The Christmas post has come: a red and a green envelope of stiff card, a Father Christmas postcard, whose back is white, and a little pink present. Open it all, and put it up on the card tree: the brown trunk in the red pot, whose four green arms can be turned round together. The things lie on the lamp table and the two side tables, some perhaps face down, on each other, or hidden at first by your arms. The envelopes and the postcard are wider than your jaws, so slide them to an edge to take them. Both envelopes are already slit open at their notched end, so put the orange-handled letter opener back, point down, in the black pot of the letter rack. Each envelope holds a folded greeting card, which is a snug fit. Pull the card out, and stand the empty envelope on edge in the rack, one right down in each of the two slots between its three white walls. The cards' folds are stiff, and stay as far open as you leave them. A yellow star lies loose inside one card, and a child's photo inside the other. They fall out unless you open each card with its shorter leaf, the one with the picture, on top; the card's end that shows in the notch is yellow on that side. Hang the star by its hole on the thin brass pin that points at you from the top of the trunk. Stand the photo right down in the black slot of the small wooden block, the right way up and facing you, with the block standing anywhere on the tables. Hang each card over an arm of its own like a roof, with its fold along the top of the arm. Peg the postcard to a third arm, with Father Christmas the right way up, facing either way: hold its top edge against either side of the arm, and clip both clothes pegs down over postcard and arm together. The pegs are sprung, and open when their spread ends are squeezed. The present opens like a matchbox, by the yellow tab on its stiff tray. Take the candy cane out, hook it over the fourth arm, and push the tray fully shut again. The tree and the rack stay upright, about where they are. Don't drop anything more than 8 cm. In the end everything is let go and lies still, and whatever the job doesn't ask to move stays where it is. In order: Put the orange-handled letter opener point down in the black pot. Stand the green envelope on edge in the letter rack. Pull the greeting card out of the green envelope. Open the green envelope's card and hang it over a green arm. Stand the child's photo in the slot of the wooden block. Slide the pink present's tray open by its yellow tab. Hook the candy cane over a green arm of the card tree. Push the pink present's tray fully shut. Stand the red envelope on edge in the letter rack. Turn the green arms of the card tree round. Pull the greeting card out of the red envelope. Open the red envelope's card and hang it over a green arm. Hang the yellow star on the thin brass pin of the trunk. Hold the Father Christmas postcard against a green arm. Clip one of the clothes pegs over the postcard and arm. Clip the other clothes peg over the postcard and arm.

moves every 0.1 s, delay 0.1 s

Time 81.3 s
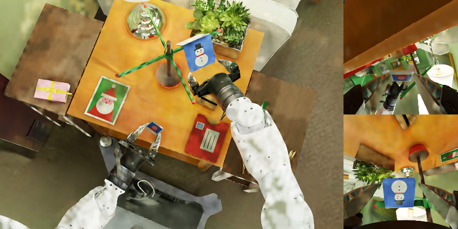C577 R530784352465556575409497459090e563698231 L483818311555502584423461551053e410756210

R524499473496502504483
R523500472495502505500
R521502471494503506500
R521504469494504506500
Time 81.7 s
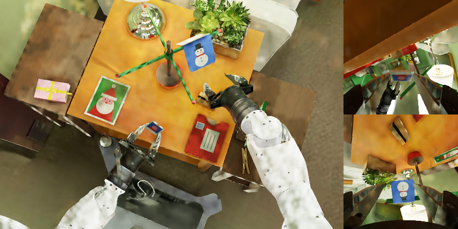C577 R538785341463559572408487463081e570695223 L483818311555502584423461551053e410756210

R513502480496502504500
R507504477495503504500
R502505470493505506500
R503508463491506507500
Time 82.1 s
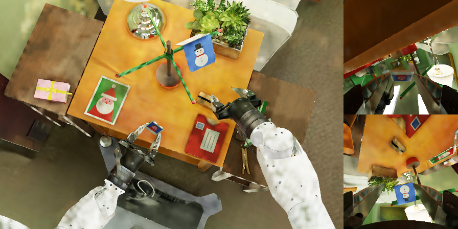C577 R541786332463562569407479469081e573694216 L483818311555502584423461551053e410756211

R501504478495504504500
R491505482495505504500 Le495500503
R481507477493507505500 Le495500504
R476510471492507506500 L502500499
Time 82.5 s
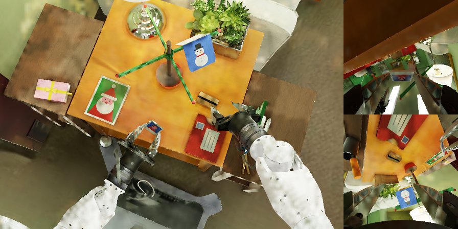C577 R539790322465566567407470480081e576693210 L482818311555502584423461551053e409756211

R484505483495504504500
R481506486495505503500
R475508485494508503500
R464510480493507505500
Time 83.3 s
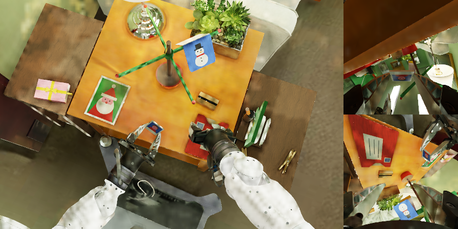C577 R520797310473574562409460507081e576696209 L483818311555502584423461551053e409756212

R472506492496505502500e495512507
R471505494496505502500e494513510
R469507496495510502500
R457507495495510503500
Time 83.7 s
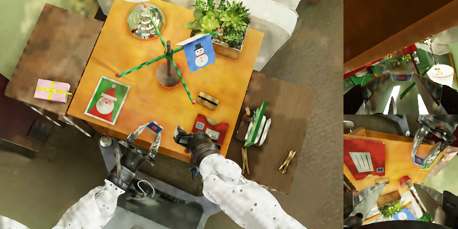C577 R511799308478577560411459520081e574700213 L483818311555502584423461551053e408756212

R470505496497505503500
R475504499496505502500 Le495500503
R478506502495509501500 Le495500503
R471504503496508501500
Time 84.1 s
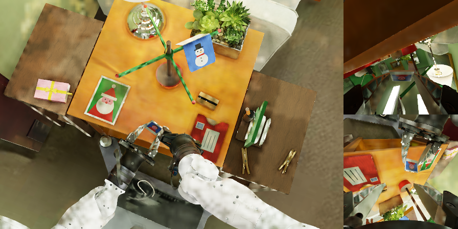C577 R500802307483580557415459532081e568705221 L483818311555502584423461551053e408756212

R478504502497507501500
R483503503498506501500
R487503504498506501500
R489502504498505500500
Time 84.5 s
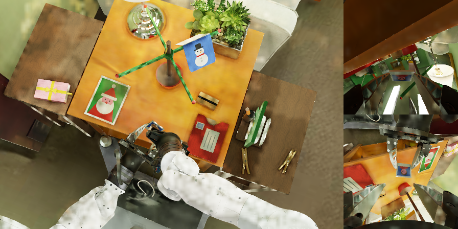C577 R493804307488583555419460543081e562709228 L483818311555502584423461551053e407756212

R491501504499505500500
R491501503499504501500
R492502502499503501500
R494502503499503500500
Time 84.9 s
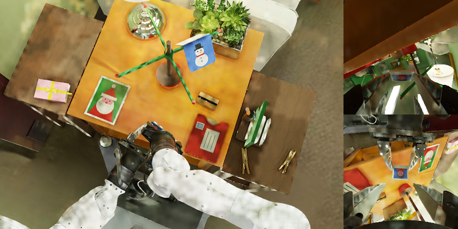C577 R490804308490583555422460547081e559711231 L483818311555502584423461551053e407756212

R493502503498504500500
R494501503499503500500
R497500502
R500500501
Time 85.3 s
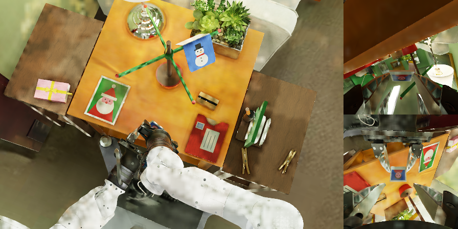C577 R488805309492584554423461551081e556712233 L483818311555502584423461551053e407756212

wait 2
R499508503500500500492
R498515505500501500492
R497516504500501499495
R497513503
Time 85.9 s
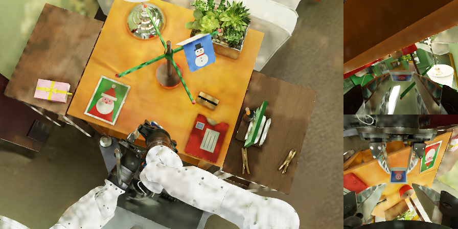C577 R487809310494584554424461552073e554714234 L483818311555502584423461551053e407756212

R498511504
R499510504
R499508503
R499506503
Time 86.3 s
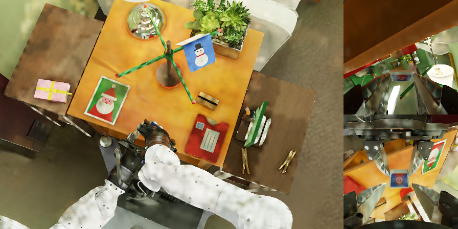C577 R487813312494584554424461552073e552716234 L483818311555502584423461551053e407756212

R499506503
R499506503
R498506503
R499503502499500500460
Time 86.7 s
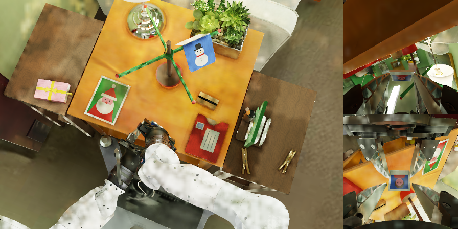C577 R487815313494584554424461552073e551717235 L483818311555502584423461551053e407756212

R499501501499500500460
R500500501500500500460
R500500501500500500460
R500500501500500500460
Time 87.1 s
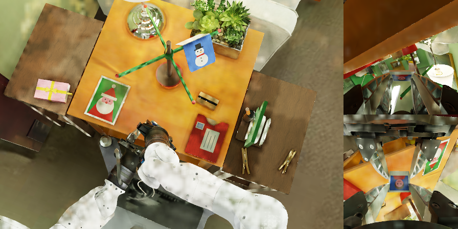C577 R487815313494585553424462552053e551717235 L483818311555502584423461551053e407756212

R500500501500500500460
hold
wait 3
L500499500500500500520
L500499500500500500520
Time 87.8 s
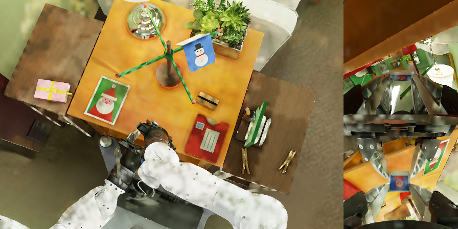C577 R487815313494585553424462552053e550717235 L483817311555502584423461551062e407756212

L500500499500500500517
hold
hold
hold
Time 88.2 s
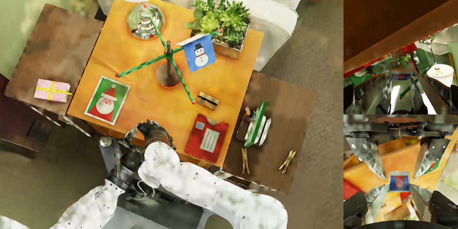C577 R487815313494585553424462552053e550717235 L483818311555502584423461551072e406755211

hold
L492500487
L484500475
L485502476
R515498502503500497490 L485501489498500503524
R530497504505500493490 L483498499497499506524
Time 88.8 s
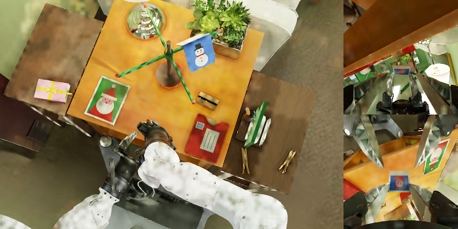C577 R488815314495584554423462551053e551717235 L477818303555504583424460552082e402753207

R540497504506501491490 L479498502496499507514
R527498502504501494490 L486498500497499504500
R526499504503500494490 L484498505497499506500
R531497509504500492490 L480500510495500509500
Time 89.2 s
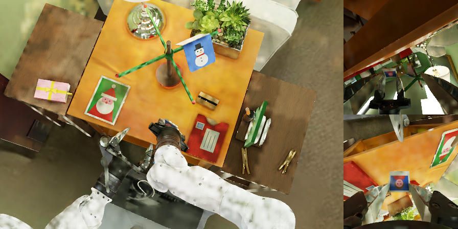C577 R502813316504580560419467549053e555715233 L470819305553515584428455553096e395750202

R539497511505501490490 L475498514495499511500
R528498508504501493490 L484497509497499507500
R527499510504501493490 L485497508497500506500
R531497515504500491490 L480500510494501509500
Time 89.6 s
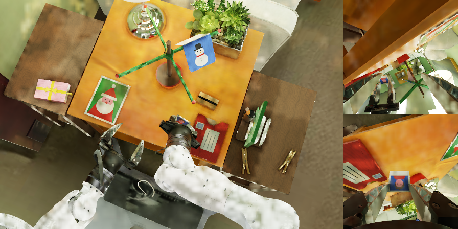C577 R512812319512575565417472548053e556713233 L463819308550525583433451556096e389747200

R537497518505501489490 L475498513494500511500
R526498513504500492490 L484496509497500507500
R523500514503500492490 L485497509497500507500
R526500521503500489490 L480500511494501509500
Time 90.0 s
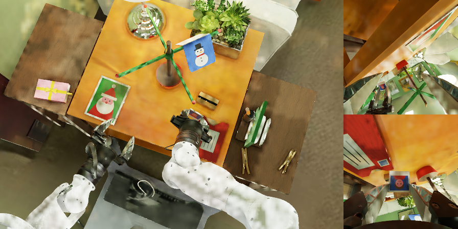C577 R523812325521570568414480547053e555713234 L455819312546538580440446560096e383744200

R530499526504501487490 L476497514494501510500
R520500517503501492490 L485496510497501507500e495497499
R513506520502500490490 L483497510496501508500e495497501
R512511527502500486490 L474500513492501511500
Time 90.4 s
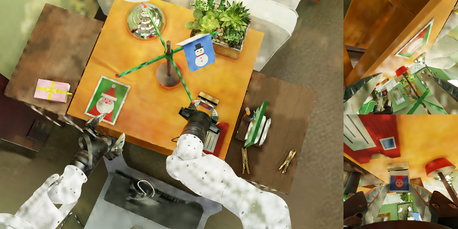C577 R532813335533562571412493547053e548715238 L446820316541552575450444566096e378742203

R508509525502500487490 L476496515494501510500
R505505511501500493490 L477494516495502510500
R503502503 L473498516492503512500
R502501500 L477495516495502510500
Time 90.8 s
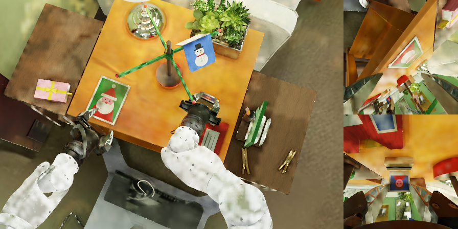C577 R534814339538558572412500547053e542718241 L436821321534565568460444573096e374740207

L479494517494503509500
L474499515491504512500e489497526
L477494518495503509500e493498520
L479495516494503508500
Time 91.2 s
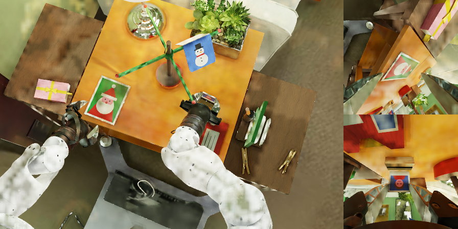C577 R534814339538558572412500547053e542718241 L427820327527575560471446579096e368738217

L472500515490504512500
L477496517494503509500
L479496517494504509500
L472501514490505511500
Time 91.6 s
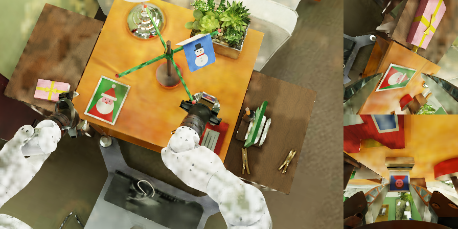C577 R534814339538558572412500547053e542718241 L417821330518585549483454587096e365734228

L477496517493504509500
L477497516493504509500
L473500515489505510500
L476497516493503508500
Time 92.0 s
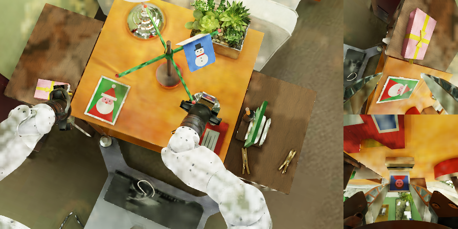C577 R534814339538558572412500547053e542718241 L406821335508593535495465594096e363730241

L477496518493504508500
L473501513488506509500
L476496517493504508500
L478496517493503507500e513500524
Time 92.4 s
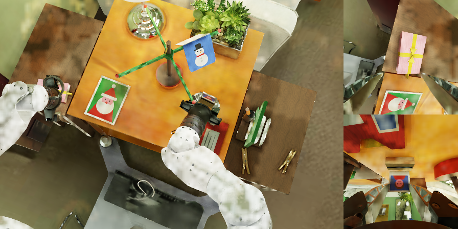C577 R534814339538558572412500547053e542718241 L396820342499597524504476597096e366727254

L479500512490504507500e517501526
L480498516492503506500
L490498510496502503500
L492499507496502502500
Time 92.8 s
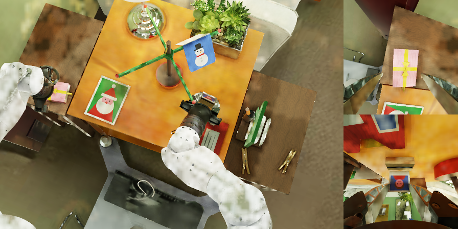C577 R534814339538558572412500547053e542718241 L389820346492599514511487599096e371727263

L490500505494502503500
L490499507495502503500
L493499507496502502500
L494499504497501502500
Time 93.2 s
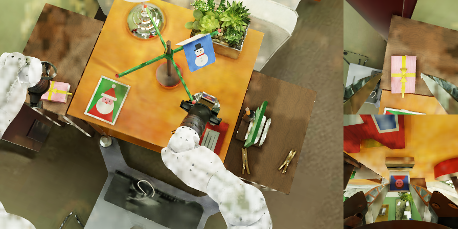C577 R534814339538558572412500547053e542718241 L384820348488599507515495599096e375726268

L496499504498501502500
L496500503497501501500
L496500503497501501500e505493511
L495499504498501502500e504492511
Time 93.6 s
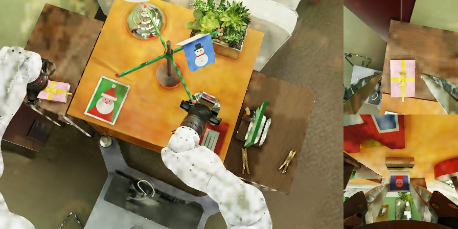C577 R534814339538558572412500547053e542718241 L383821348486599503516499599096e378725271

L495498503
L499499502
hold
hold
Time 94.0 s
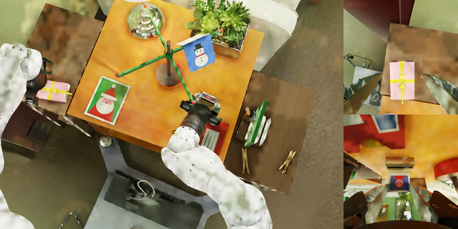C577 R534814339538558572412500547053e541718241 L381820349484599503517500599096e379724273

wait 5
R500502500 L498509500
R500503500 L497516501
R499504500 L497517500499499500500
R499504501 L497513500
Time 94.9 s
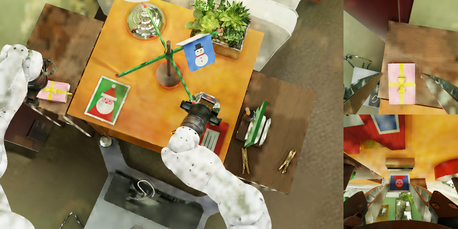C577 R534815339538558572412500547053e541719241 L381825350485599503517500599096e381725274

R499504500 L497511501
R499503500 L497509500
R499502500 L499507500
L499504500
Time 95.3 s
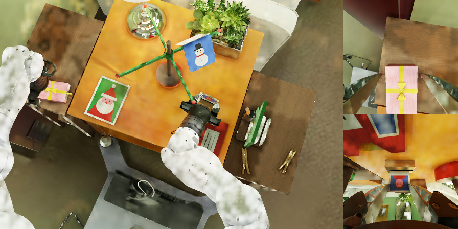C577 R534817339538558572412500547053e540720241 L380829350485599503516500599096e384726275

L499505500
L499506500
L499506500
L499506500
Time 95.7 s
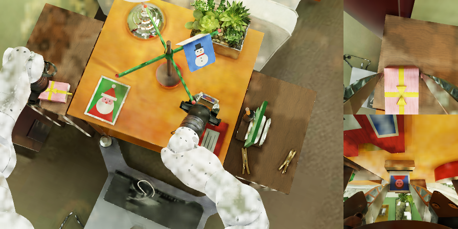C577 R534817339538558572412500547053e540720241 L380831350485599503517500599096e385726275

L499503500
hold
hold
hold
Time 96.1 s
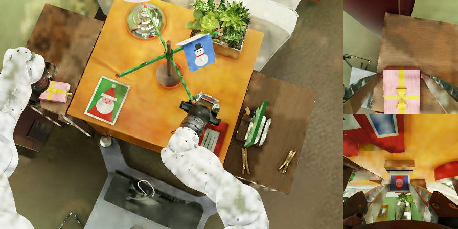C577 R534817339538558572412500547053e540720241 L380832350485599503516500599096e386727276

R500501501 L500500500500500500460
R501501502 L500500500500500500460
L500500500500500500460
L500500500500500500460
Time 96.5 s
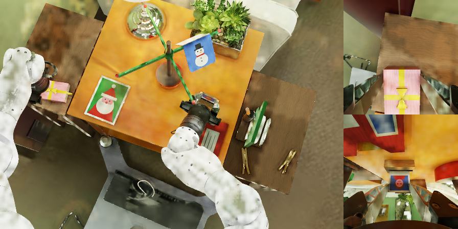C577 R534817340538558572412500547053e540720241 L380832350485599503516500599072e386727276

R499503500 L500500500500500500460
R499506500 L500500500500500500460
R500505499
R499507498
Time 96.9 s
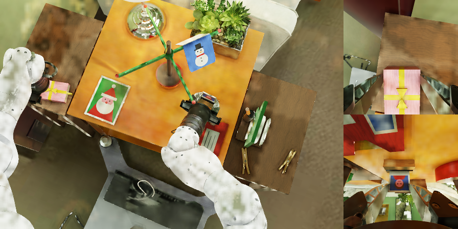C577 R534817341538557573412500547053e539721241 L380832350485599503516500599072e386727276

R499509497
R499509496
R498512494
R498514493
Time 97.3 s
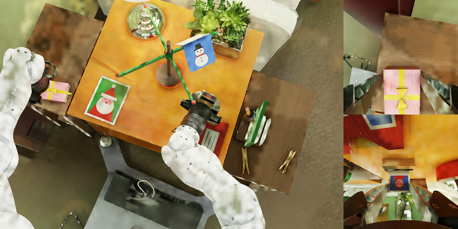C577 R535817342539556573412500547053e538721241 L380832350485599503516500599072e386727276

R497514492
R497513491497499501490
R496513490497499501490
R496513490497499501490
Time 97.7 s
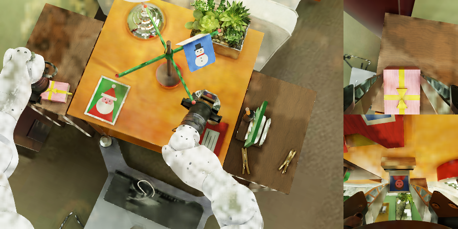C577 R535818343538555574412499547053e538722241 L380832350485599503516500599072e386727276

R496513490497499501490
R496513490497500501490
R496513490497500501490
R496513489496500501490
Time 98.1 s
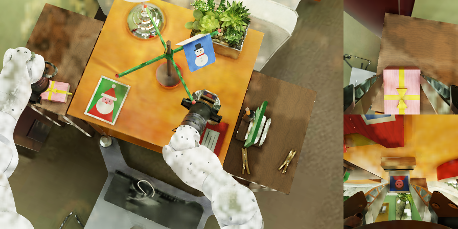C577 R535818343538555574412499547053e538722241 L380832350485599503516500599072e386727276

R496513489496499501490
R496513489496499501490
R496513489496499501490
R496513489496500501490
R496513489497500500490
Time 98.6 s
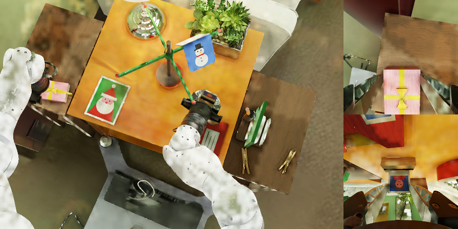C577 R535818343538555574411499546053e538722241 L380832350485599503516500599072e386727276

R496513490497500500490
R496513490496500501490
R496513489496499501490
R496512489496499501490
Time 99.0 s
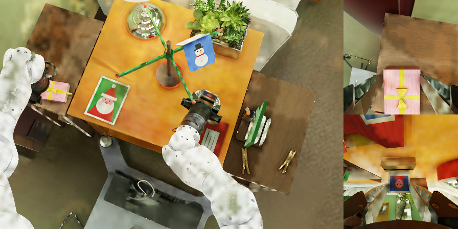C577 R535818343538555574412499547053e538722241 L380832350485599503516500599072e386727276

R496512489496499501490
R496513490496500501490
R496513490497500501490
R496512490497500500490
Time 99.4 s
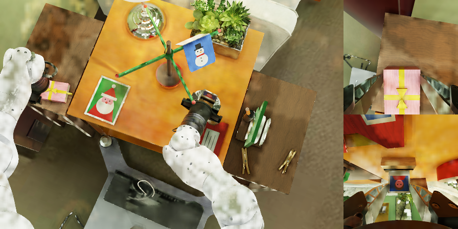C577 R535818343538555574412499547053e538722241 L380832350485599503516500599072e386727276

R496512489497499500490
R496513490496499501490
R496513490496500501490
R496512490496500501490
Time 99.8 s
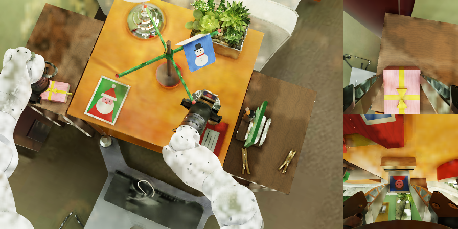C577 R535818343538555574412499547053e538722241 L380832350485599503516500599072e386727276

R496512490497500501490
R496512490497499501490
R496512490497499501490
R496512490496500501490
R496512490496500501490
R496512490496500501490
R496512490497500501490
R496512490497499501490
R497508492497499501490
R498504495496500500490
R499500498496500500490
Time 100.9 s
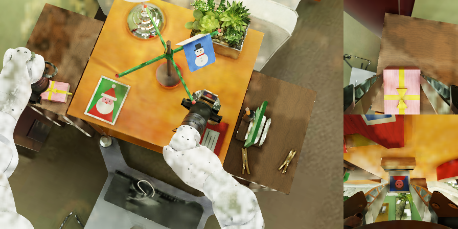C577 R535818343538557573411500546053e538721241 L380832350485599503516500599072e386727276

R500496501
R499496498503500499490
R499496496507501498490
R497503493504500498490
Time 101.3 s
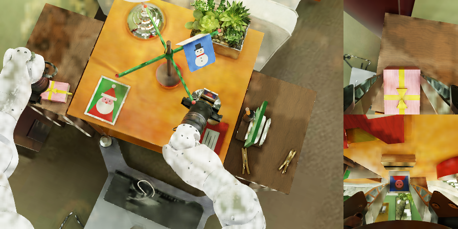C577 R535816342539553575412499547053e538722241 L380832350485599503516500599072e386727276

R496503494504500498490
R498500495506500498490
R499502494504500498490
R500503496
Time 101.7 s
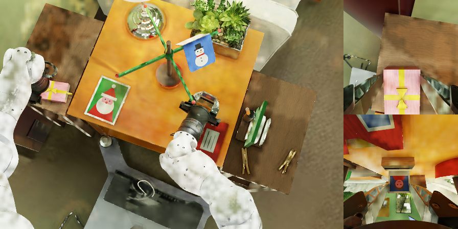C577 R534817340540547578411498547053e537724240 L380832350485599503516500599072e386727276

R500502500
hold
hold
hold
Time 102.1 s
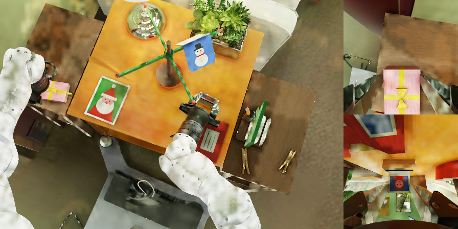C577 R534817340541547578412499547053e536725240 L380832350485599503516500599072e386727276

hold
R500501500
R500503499
R500503499
R500503500
R500503500
